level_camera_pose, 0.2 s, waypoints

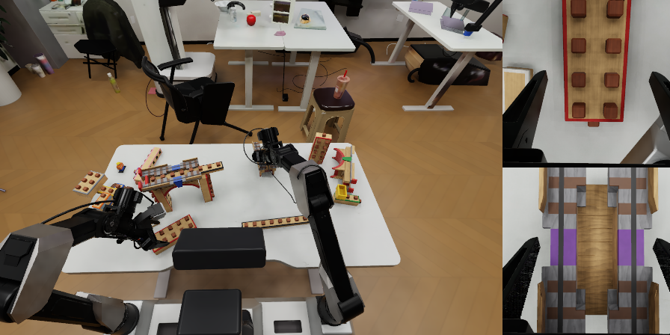R 68 725 653, -12 72 68, 98 -1 17, 93. L -295 734 304, 40 87 28, 57 0 -82, 84. Camera 804, 1 78 63, 100 -1 0
R517681413488572568598499517093 L426683326540587528557500418084

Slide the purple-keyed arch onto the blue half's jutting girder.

R517682414488574566598500518093
